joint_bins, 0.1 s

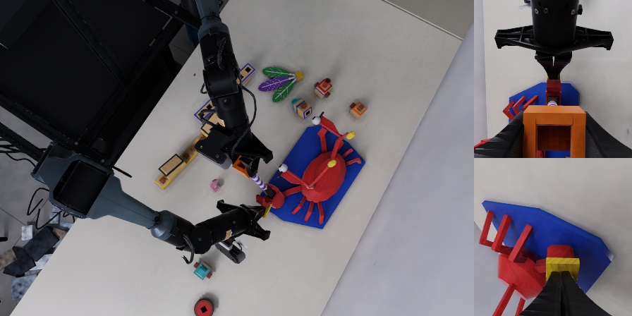R joints 10 125 -75 78 37 26, 476 -121 71, 41 63 -67, -87 3 -50, 0. L joints -48 113 -108 6 52 50, 390 -68 220, 46 -37 -81, -86 3 -51, 40. Camera 453 -195 964, -12 18 -98, 84 55 0

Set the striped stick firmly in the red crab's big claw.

128 128 128 128 128 128 0 128 128 128 128 128 128 0
